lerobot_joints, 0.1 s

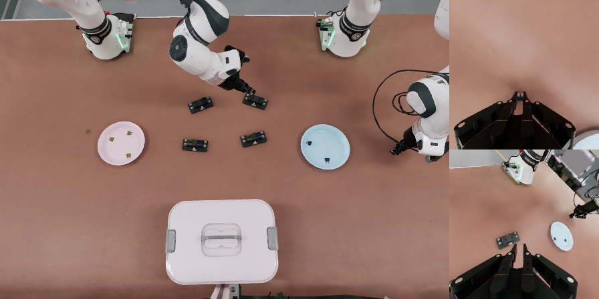R joints 27 27 35 -118 46 165 -126, 314 95 146, -12 60 -79, 68 63 38, 18. L joints -2 24 14 -134 -13 156 -14, 496 654 14, 1 0 -100, 60 -80 0, 16. Camera 869 28 1034, -35 -3 -94, -1 100 -2
{"right_j1.pos": 27.4, "right_j2.pos": 27.2, "right_j3.pos": 34.8, "right_j4.pos": -117.8, "right_j5.pos": 45.6, "right_j6.pos": 165.3, "right_j7.pos": -125.6, "right_grip.pos": 20, "left_j1.pos": -1.8, "left_j2.pos": 23.7, "left_j3.pos": 14.0, "left_j4.pos": -133.8, "left_j5.pos": -13.1, "left_j6.pos": 156.5, "left_j7.pos": -13.8, "left_grip.pos": 18}

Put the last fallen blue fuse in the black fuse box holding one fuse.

{"right_j1.pos": 27.4, "right_j2.pos": 27.2, "right_j3.pos": 34.8, "right_j4.pos": -117.8, "right_j5.pos": 45.6, "right_j6.pos": 165.3, "right_j7.pos": -125.6, "right_grip.pos": 20, "left_j1.pos": -3.5, "left_j2.pos": 18.4, "left_j3.pos": 15.3, "left_j4.pos": -133.7, "left_j5.pos": -11.3, "left_j6.pos": 147.6, "left_j7.pos": -16.0, "left_grip.pos": 0}
